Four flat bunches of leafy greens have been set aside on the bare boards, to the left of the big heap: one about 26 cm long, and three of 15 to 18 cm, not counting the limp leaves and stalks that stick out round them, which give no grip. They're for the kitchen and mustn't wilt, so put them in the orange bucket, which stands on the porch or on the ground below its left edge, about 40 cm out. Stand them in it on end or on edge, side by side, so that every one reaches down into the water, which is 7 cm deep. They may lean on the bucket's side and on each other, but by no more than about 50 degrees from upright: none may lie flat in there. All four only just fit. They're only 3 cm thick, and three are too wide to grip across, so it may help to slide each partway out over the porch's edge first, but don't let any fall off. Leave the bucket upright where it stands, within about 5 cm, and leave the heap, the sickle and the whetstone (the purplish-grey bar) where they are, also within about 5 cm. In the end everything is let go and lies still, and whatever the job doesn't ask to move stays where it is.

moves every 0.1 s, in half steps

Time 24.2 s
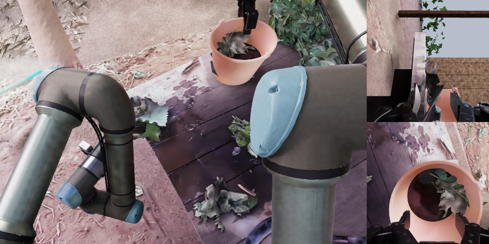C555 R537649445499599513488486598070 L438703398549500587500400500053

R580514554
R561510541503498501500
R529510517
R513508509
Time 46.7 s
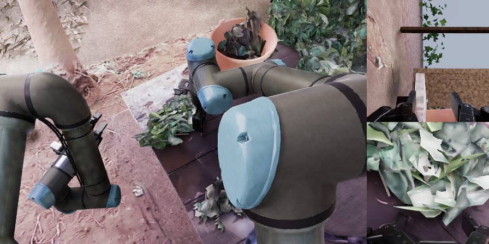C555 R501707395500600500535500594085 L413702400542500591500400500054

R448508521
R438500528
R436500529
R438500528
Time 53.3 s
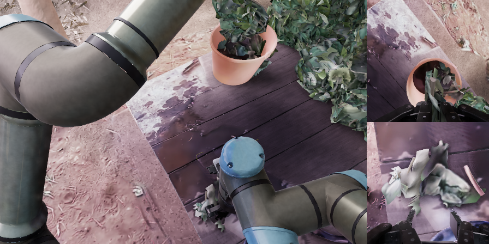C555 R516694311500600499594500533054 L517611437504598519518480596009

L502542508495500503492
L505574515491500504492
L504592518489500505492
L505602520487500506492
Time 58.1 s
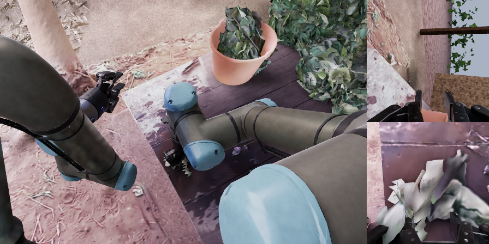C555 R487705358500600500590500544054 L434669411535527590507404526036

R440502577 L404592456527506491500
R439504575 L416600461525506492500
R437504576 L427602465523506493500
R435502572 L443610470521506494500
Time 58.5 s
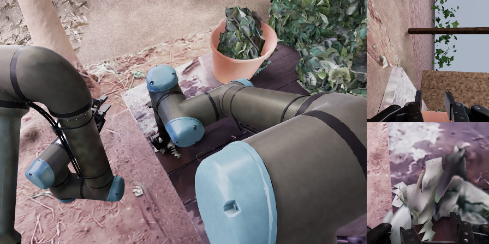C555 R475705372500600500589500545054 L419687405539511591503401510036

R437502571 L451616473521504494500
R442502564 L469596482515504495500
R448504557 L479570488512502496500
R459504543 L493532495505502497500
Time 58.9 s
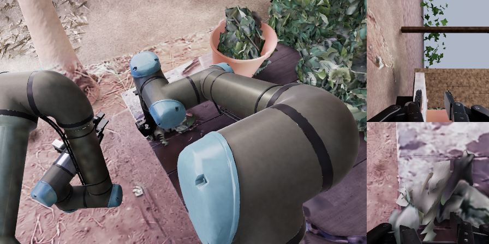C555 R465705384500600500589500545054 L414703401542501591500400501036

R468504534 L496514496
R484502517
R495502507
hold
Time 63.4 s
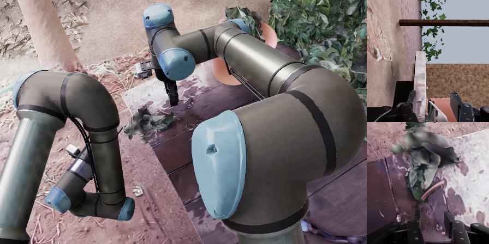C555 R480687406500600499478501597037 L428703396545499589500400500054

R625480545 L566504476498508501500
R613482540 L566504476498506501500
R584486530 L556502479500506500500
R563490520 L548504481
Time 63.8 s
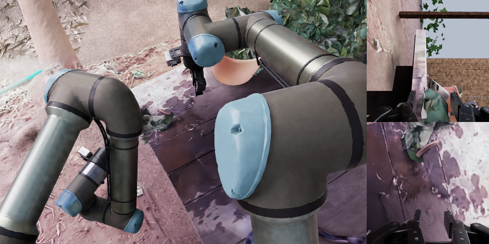C555 R498685413500600499478501597037 L439703392548500588500400500054

R531494509 L526504489
R515496504 L513504496
R503498501
hold
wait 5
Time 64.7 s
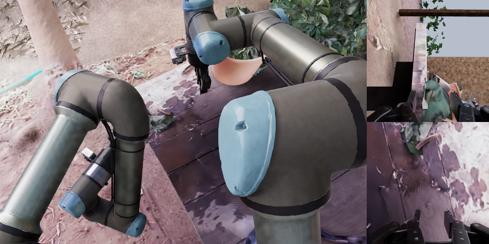C555 R501684414500600499478500597037 L442704391549500587500400500054

R514500479 L500500500500500500460
R530500461 L500500500500500500460
R557502425 L500500500500500500460
R573502404502502499500 L500500500500500500464
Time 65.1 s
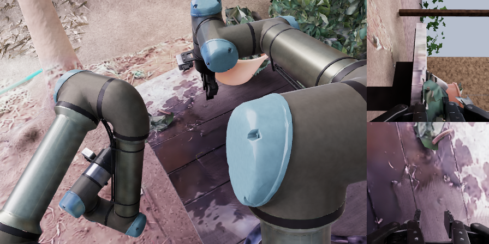C555 R508684404500600499478501597037 L442704391549500587500400500019

R591502381 L500500500500500500479
R596502379502504499500 L500500500500500500485
R600504377 L500476500500500500485
R600506377 L500454500500500500485
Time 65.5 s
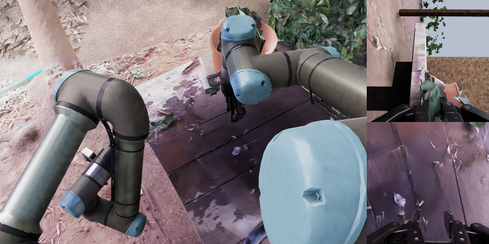C555 R525685382500600500480500598037 L442702391549500587500400500016

R600510377500502500500 L509408505
R599514375 L515382508
R594520375500504500500 L527360514496498502490
R592524374 L533358517491496504490
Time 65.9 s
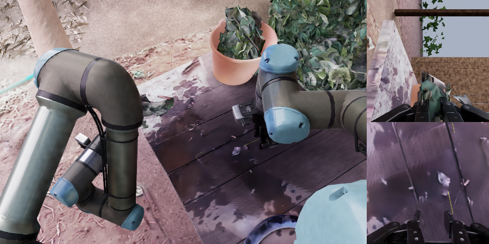C555 R543688359500600499481501598037 L445681393548502588501400502016

R584528380501504502500 L545366523485494510490
R577528386 L549374527479490512490
R554524415 L552394528477488516490
R540518440502502499500 L551406526474488515490
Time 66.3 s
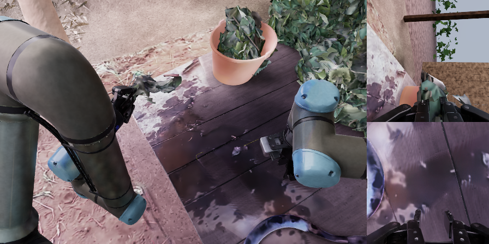C555 R556692340500600500483500598037 L454660398542518589509402516015

R518508473 L553422525474488515490
R508504489 L554426524472486516490
L559434529471486519490
L562438530470486520490
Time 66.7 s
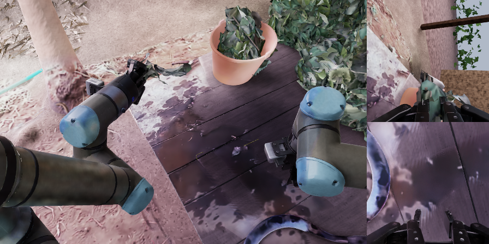C555 R557693337500600500483500599037 L463648403531539587517408535015

L566442534470484520490
L570442532468484520490
L577446538464482522490
L583450541460482522490
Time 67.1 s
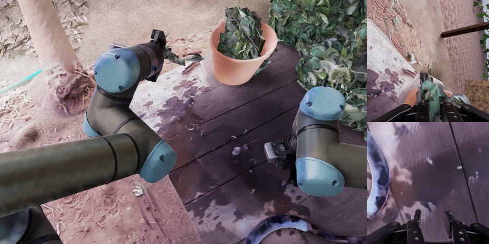C555 R557693337500600500483500599037 L476638410515561578524421556015

L595456547459480525490
L600460549457478526490
L612468554454478529490
L618472558452476528490
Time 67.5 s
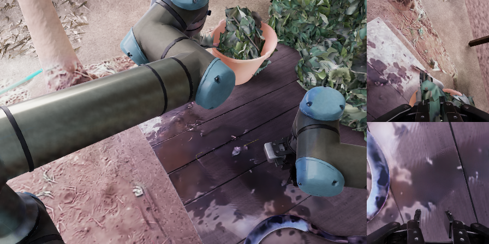C555 R557693337500600500483500599038 L495631419493581558526445579015

L627484562453478528490
L630488565457480526490
L618500558466484521490
L603504550473488518490
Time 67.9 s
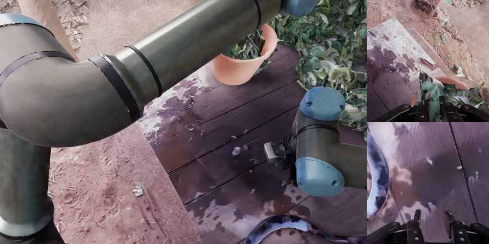C555 R557693337500600500483500599038 L517629431474590534522471593015

L570508532483492511490
L549506523488494508490
L521506507495498503490
L511504504
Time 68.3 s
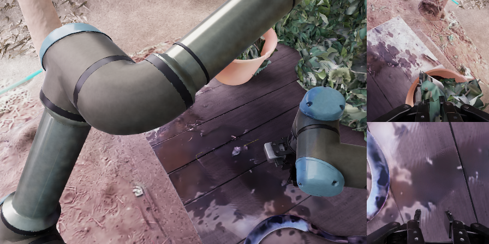C555 R557693337500600500483500599038 L525630435468591527520479596015

hold
L502496499
hold
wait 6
L498506514498514501490
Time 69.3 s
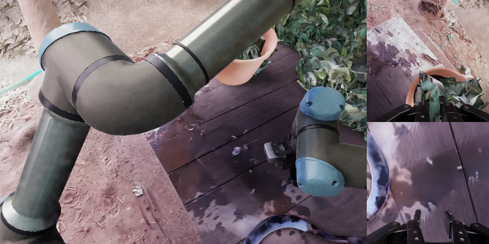C555 R557693337500600500483500599038 L525630435469591527521479595015

L497510530497528499490
L494524546494542501490
L492534551491544500490
L494566537488530504490
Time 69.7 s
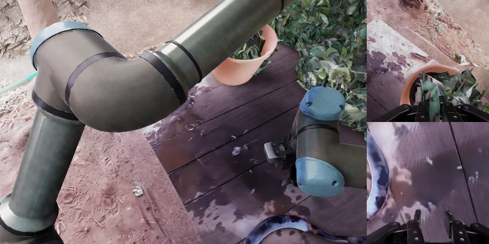C555 R557693337500600500483500599038 L525634442476592530544483588015

L497594521485514505490
L502612508486502507490
L502610508486500507490
L499596503491500504490
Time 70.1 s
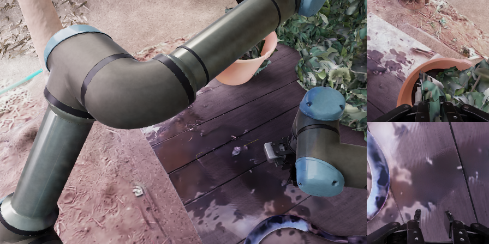C555 R557693337500600500483500599038 L525652444474594523547492588015

L496582500493500504490
L494562496
L495546498
L496542497
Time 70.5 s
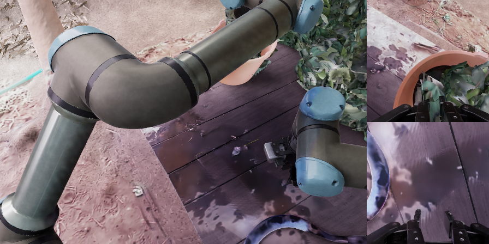C555 R557693337500600500483500599038 L525663443473594521548494588015

L497532499
L497520499
L497510499
hold
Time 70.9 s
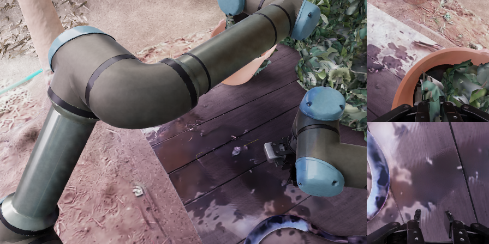C555 R557693337500600500483500599038 L524667443473594521548494588015

hold
hold
L500500500500498500516
L500500500500498500516
L500500500500500500516
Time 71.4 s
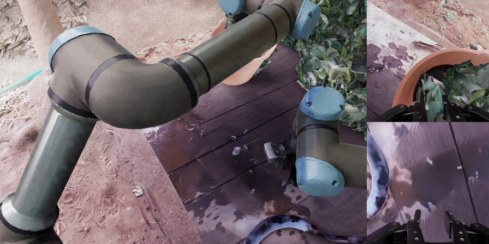C555 R557693337500600500483500599038 L524666443473594521547494588027

L498502501500500500507
L499478503
L499452503499500498500
L500416500495502489500
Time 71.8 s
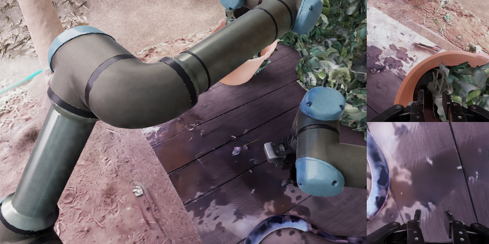C555 R557693337500600500483500599038 L524661443473594520547494588030

L496396497490502480500
L483382484483502466500
L472386469480502459500
L461394457475504454500
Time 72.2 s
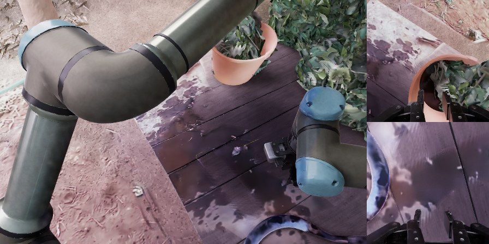C555 R557693337500600500483500599038 L521642439494599510547494588030

L460396455474504452500
L466418463479504461500
L472436471485502470500
L487470487493500486500
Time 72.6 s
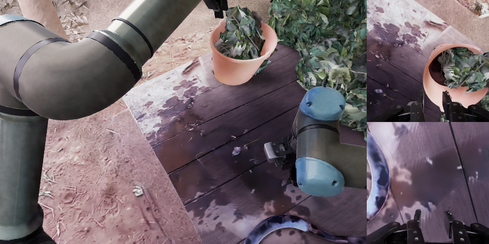C555 R557693337500600500483500599038 L515628433517599498547494588030

L492486493497500495500
hold
hold
hold
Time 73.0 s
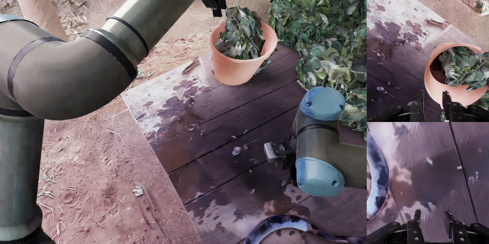C555 R557693337500600500483500599038 L515627433518598497547494588030

hold
hold
hold
hold
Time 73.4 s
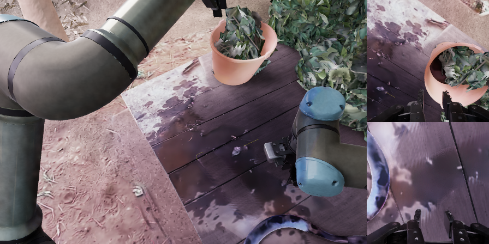C555 R557693337500600500483500599038 L515627433518598497547494588030

hold
hold
hold
hold
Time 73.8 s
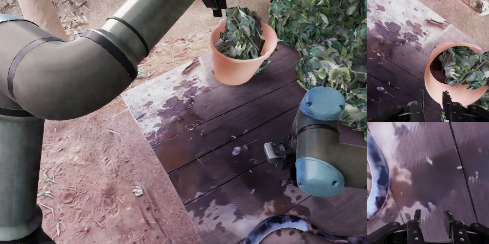C555 R557693337500600500483500599038 L515627433518598497547494588030

hold
hold
hold
hold
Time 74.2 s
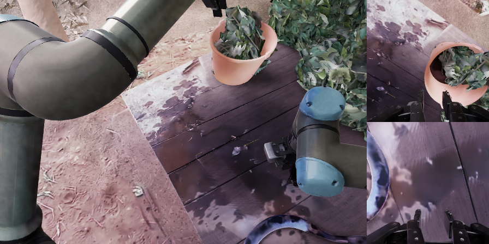C555 R557693337500600500483500599038 L515627433518598497547494588030

done
